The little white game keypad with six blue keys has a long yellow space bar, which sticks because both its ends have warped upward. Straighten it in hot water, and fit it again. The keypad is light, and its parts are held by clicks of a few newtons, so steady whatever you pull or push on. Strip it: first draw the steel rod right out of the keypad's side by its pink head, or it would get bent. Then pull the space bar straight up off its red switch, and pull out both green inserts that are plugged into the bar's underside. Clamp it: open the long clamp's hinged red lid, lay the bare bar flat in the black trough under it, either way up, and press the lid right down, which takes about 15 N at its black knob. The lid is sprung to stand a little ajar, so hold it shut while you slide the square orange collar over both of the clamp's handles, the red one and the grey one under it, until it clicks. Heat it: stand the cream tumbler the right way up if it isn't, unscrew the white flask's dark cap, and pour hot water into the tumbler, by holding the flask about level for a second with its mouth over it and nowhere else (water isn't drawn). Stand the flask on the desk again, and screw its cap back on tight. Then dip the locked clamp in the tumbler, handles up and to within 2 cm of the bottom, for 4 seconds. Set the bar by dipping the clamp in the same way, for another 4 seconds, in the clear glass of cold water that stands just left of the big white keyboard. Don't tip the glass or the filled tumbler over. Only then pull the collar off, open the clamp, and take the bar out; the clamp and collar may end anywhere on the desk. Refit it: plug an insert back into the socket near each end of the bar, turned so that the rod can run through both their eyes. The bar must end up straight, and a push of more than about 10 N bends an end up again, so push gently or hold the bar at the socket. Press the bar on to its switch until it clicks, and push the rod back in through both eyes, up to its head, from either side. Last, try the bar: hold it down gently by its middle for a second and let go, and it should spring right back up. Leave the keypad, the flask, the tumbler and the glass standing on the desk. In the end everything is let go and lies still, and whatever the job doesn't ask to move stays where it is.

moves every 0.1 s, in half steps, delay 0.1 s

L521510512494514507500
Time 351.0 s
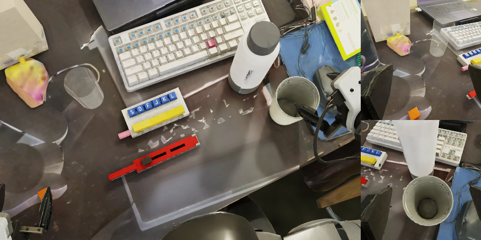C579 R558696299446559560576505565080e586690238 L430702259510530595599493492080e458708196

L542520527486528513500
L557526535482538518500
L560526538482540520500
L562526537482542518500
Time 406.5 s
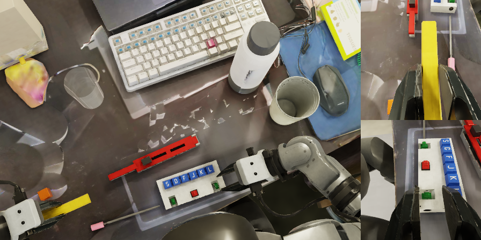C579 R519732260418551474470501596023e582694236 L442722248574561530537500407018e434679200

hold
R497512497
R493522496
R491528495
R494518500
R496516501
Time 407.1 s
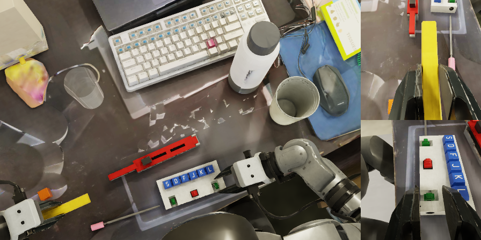C579 R517735259418550474470501595023e581696236 L441722248574561530538500407018e434679200

R496514501
R496518499
R496514499
R498514501
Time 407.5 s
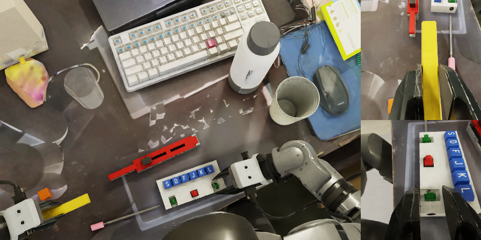C579 R517738258418550474470502595023e580697236 L441722248574561530538500407018e434679200

R499514502
R499512502
R499506502
hold
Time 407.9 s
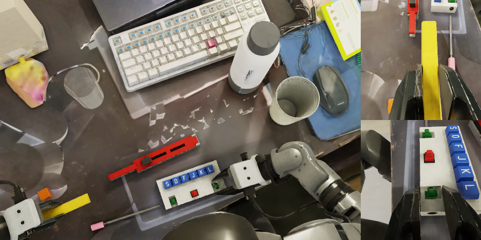C579 R516740258418550474470501595023e579698236 L441722248574561530538500407018e434679200

R499502502500500500477
R499502502500500500477
R500502500500500500488
R500502500500500500489
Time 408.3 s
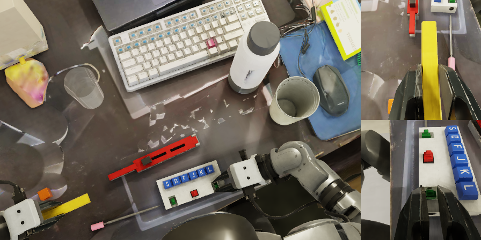C579 R516740258418550474470501595012e579698236 L441722248574561530538500407018e434679200

R500502500500500500489
hold
hold
hold
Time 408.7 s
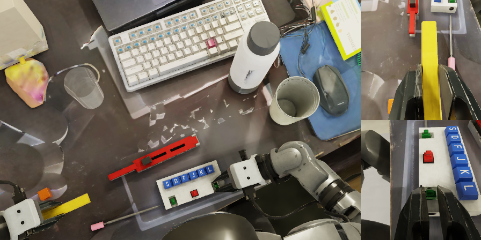C579 R516740258417550474470501595012e579698236 L441722248574561530538500407018e434679200

hold
R500502500501500498514
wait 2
R501500502500500500492
R501500502500500500490
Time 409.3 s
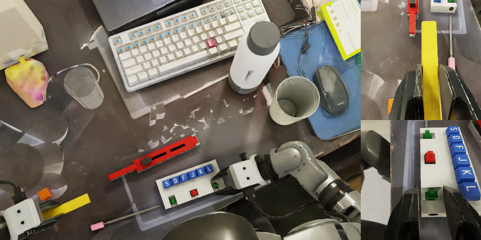C579 R516740258417550474470501595023e579698236 L441722248574561530538500407018e434679200

R502500501500500500494
hold
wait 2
R502498499
R502496501
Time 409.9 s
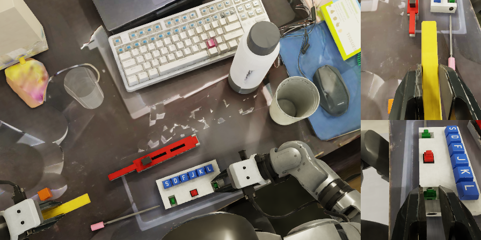C579 R516740258418550474470501595015e579698236 L441722248574561530538500407018e434679200

R502496501
R501496502
R499496502500500500485
R499496502500500500485
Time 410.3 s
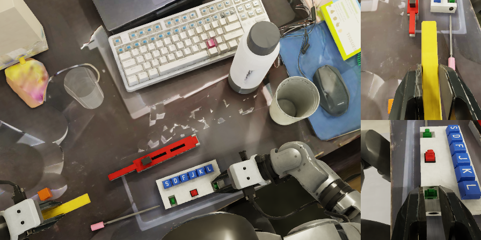C579 R516740258418550474470501595014e579698236 L441722248574561530538500407018e434679200

R501496502500500500488
R501496502502500501489
R501496502502500501489
R499496502
R499498502
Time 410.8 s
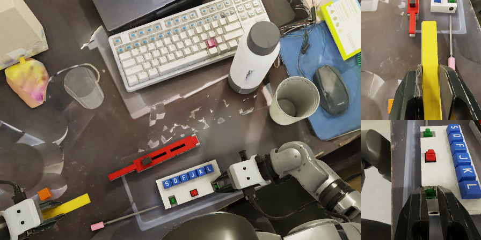C579 R516740258418551474470501595012e579698236 L441722248574561530538500407018e434679200

hold
hold
R499498504
R499496504
R499498502
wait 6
R499498502500500500514
hold
hold
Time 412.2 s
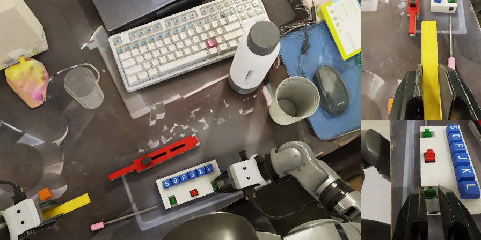C579 R516740258418551474470501595019e579698236 L441722248574561530538500407018e434679200

R499498502500500500491
R500498500500500500490
R500500500500500500494
hold
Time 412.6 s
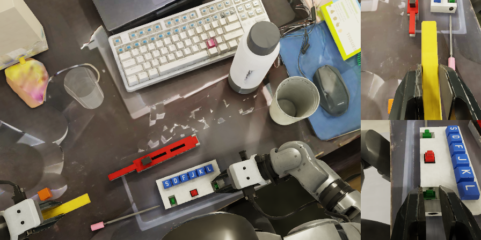C579 R516739258418551474470501595016e579698236 L441722248574561530538500407018e434679200

hold
hold
R500498500
R500496500
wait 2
R498498499499500502484
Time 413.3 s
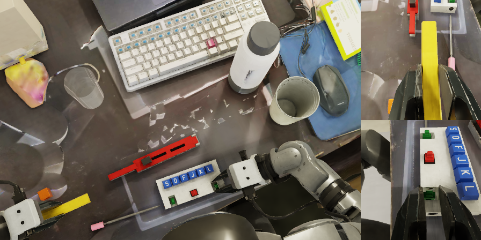C579 R516739258418551474470501595015e579698236 L441722248574561530538500407018e434679200

R500498500499500502484
R500498500499500502494
R500498500500500500494
R498498499500500500494
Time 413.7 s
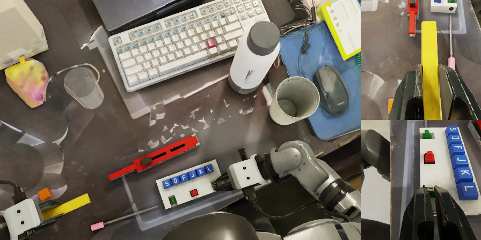C579 R516739258418551474470500595007e579698236 L441722248574561530538500407018e434679200

hold
hold
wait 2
R500492500
R500482500
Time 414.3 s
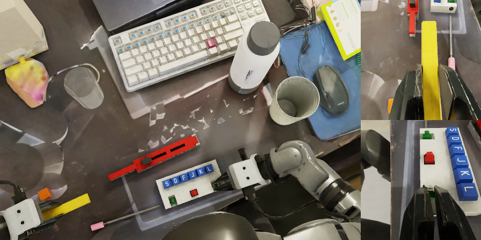C579 R516739258418551474469500595007e580697236 L441722248574561530538500407018e434679200

R500476500
R500472500
R500472500
R500472500
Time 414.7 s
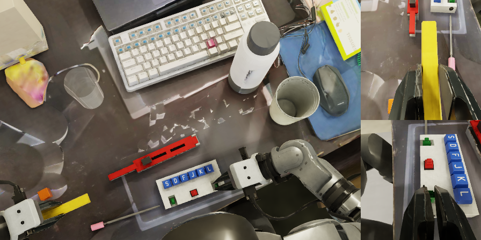C579 R516735258418551474469500595007e581696236 L441722248574561530538500407018e434679200

R503468505500506494494
R507464510499508487494
R516476517503514476494
R519490522503518468494
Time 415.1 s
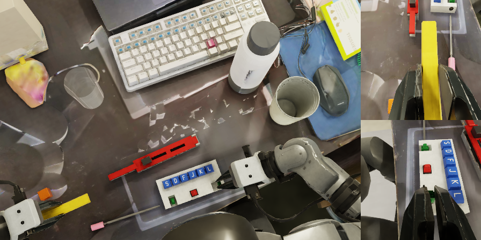C579 R517730259421556476472501596006e584693237 L441722248574561530538500407018e434679200

R522500523504522464494
R524502526505522462494
R526502526505522460494
R528502527505522460494
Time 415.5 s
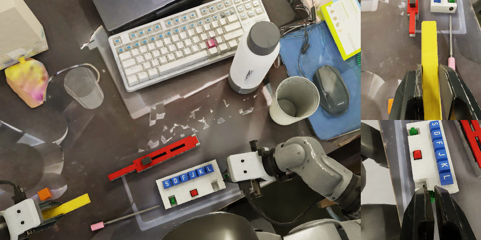C579 R521729263432572486484503599007e585689240 L441722248574561530538500407018e434679200

R531506523505522460494
R531508521503522459494
R531510521504522457494
R534512520502522457494
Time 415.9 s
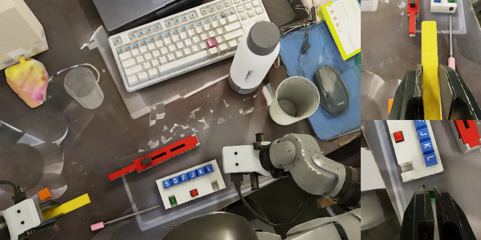C579 R524729268449586497496501600007e584688247 L441722248574561530538500407018e434679200

R530526511499518466494
R524536505498514477494
R514530502499508487494
R507524510504506493494
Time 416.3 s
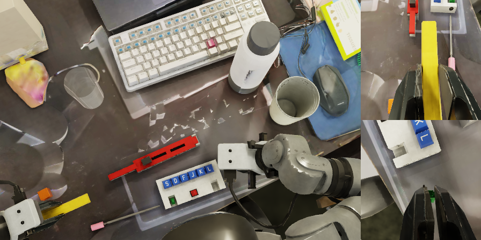C579 R528733269465594499504502600007e580689254 L441722248574561530538500407018e434679200

R505522512505504497494
R501522511
R501514511
R499512510
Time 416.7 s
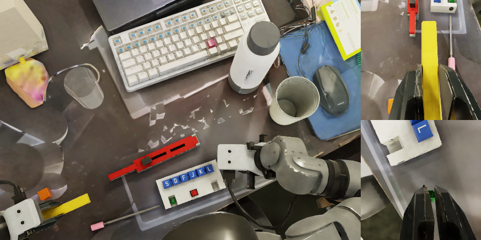C579 R529737269467594500506502600007e579690253 L441722248574561530538500407018e434679200

R501516511
R502518509e502496501
R502518509e501496502
R501514502
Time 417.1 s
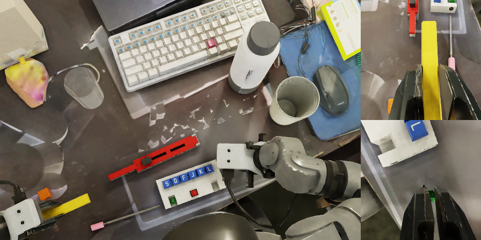C579 R529739270467594502506500600007e580691252 L441722248574561530538500407018e434679200

R499508504
R499504504
hold
hold
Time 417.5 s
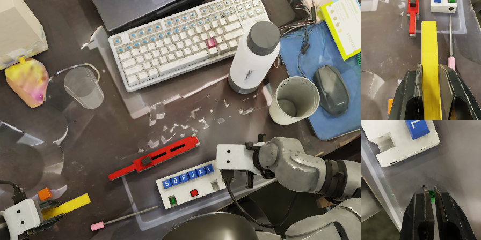C579 R529740270467594502506500600007e580690252 L441722248574561530538500407018e434679200

R501500504
R501500504
R501500504
R501500504
R501500504
R501500504
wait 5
R499502502
R499506502
R500506500500500500514
R500504500500498500514
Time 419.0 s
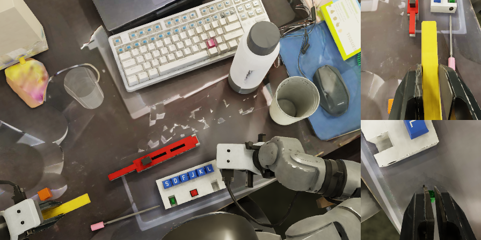C579 R529741270467594502506500600007e580690252 L441722248574561530538500407018e434679200

R500502500500500500511
hold
hold
hold
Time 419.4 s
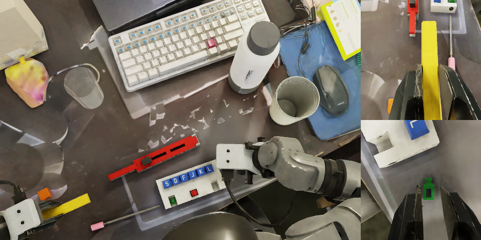C579 R529741270467594502506500600019e580690253 L441722248574561530538500407018e434679200

hold
R493460496499498504500
R486418492499494510500
R466424480497486524500
R453456468494482534500
R442482463495478540500
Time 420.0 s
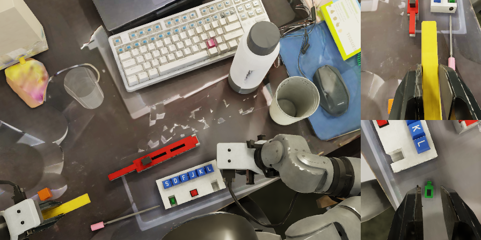C579 R526732269459591500502501600019e580689253 L441722248574561530538500407018e434679200

R437486465496476543500
R437490467496476543500e509504477
R437490467496476544500e504506480
R438492461496476544500
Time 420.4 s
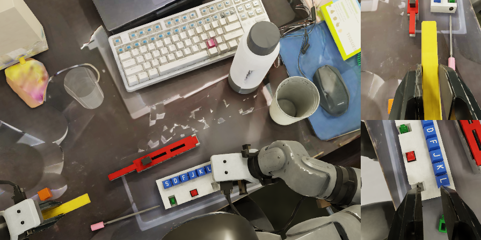C579 R516730263439579491489503599019e582690248 L441722248574561530538500407018e434679200

R437492457494476544500
R442494463495478538500
R451498467496480530500
R459502469495484524500
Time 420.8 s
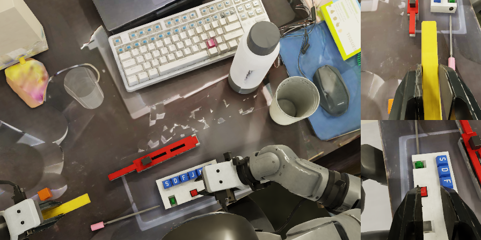C579 R506729257424562480477502597019e581694245 L441722248574561530538500407018e434679200

R473500478497488516500
R478502483499492510500
R481504486499496504500
R479504488
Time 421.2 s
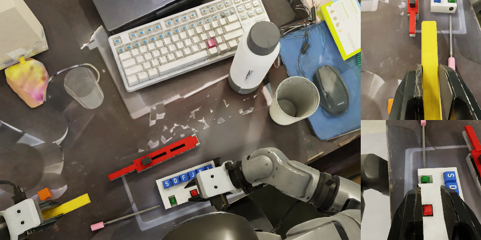C579 R501730254420555475471501596019e578696244 L441722248574561530538500407018e434679200

R482506489
R482506489499498502500
R482506489
R482504489
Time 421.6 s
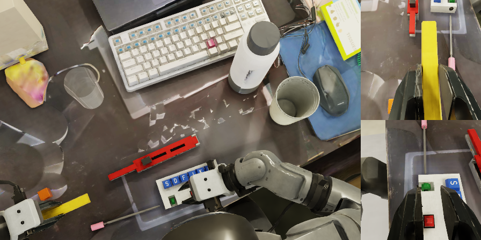C579 R498731253420555475471501596019e576698245 L441722248574561530538500407018e434679200

R488502490
R494500492
R497498495
R497496495
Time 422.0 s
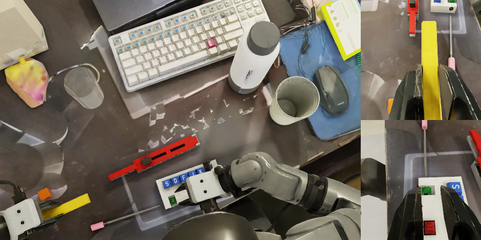C579 R497732253420555475471501596019e575699245 L441722248574561530538500407018e434679200

R497496495
R497496495
R497496495
R495496494
R497498495
R497498495
R497498495
R499498496
R499498496
R497498495
R499498496
R499498496
R499498496
R499498496
R499498496
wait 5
R492510498
R484520497
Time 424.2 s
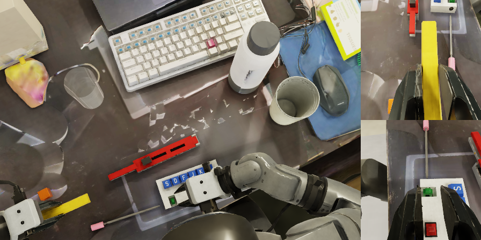C579 R496732252420554475470501595019e575700245 L441722248574561530538500407018e434679200

R482526497
R488524499500498500500
R492520500
R492518500
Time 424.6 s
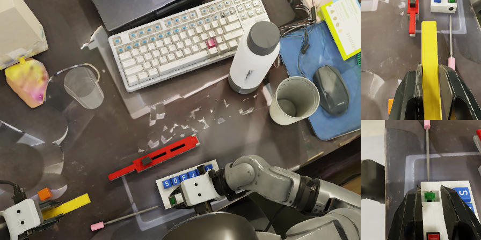C579 R494735251420554474470501595019e572701245 L441722248574561530538500407018e434679200

R492514500
R496514501
R497516503
R497514503
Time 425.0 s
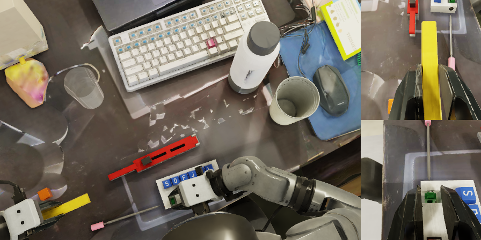C579 R493738251420554473469502595019e571702245 L441722248574561530538500407018e434679200

R498508501
hold
R498500501502500501480
R499500502502500501480
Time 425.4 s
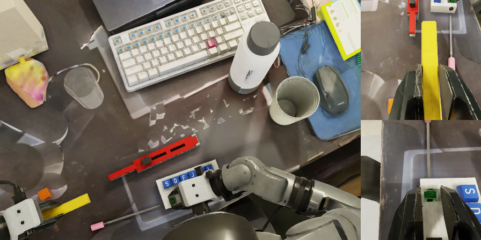C579 R493739251420554473469501595014e571702244 L441722248574561530538500407018e434679200

R499500502500500500492
R498500501500500500495
R499500502500500500495
R499502502501500498495
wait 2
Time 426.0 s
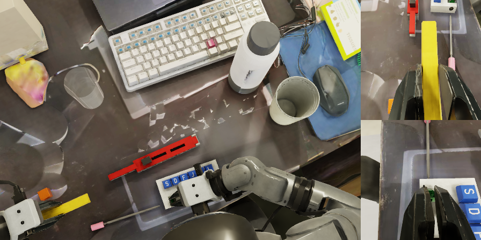C579 R493739251420554474469501595006e571702244 L441722248574561530538500407018e434679200

hold
hold
R499492502
R500482500
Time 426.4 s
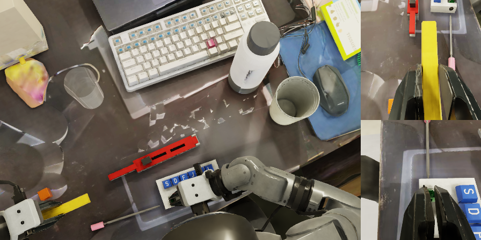C579 R493739251420554474469501595006e571702245 L441722248574561530538500407018e434679200

R500474500
R499472504
R499472504
R498470501
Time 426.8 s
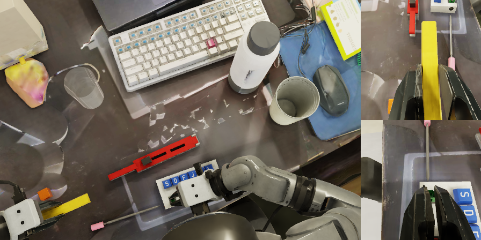C579 R493736251421555474469500595006e572702245 L441722248574561530538500407018e434679200

R515466506499506496495
R530460511501510488495
R555472520503516476495
R569486522503522468495
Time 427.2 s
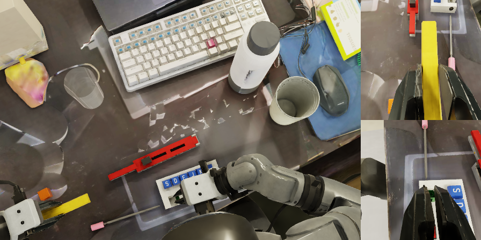C579 R497731252423559477472501596006e574699246 L441722248574561530538500407018e434679200

R580498525503526461495
R580498527503526461495
R582500528505526462495
R583502528505526460494
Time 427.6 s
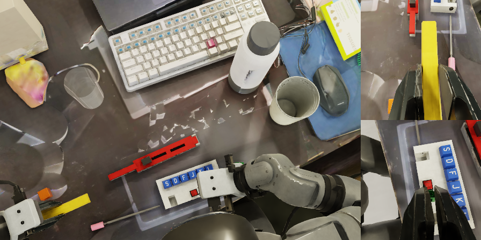C579 R510730257436576489486503599006e579694247 L441722248574561530538500407018e434679200

R586502527505526460495
R580500519503522461495
R549498502498514477495
R532510499496510484495
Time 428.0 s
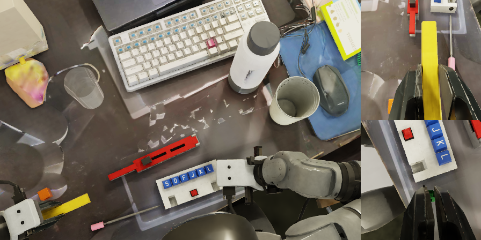C579 R524731262455589501501499600006e584684252 L441722248574561530538500407018e434679200

R528520504499510487495
R525520507501508490494
R519526507500506492494e506484502
R509526511e503486503
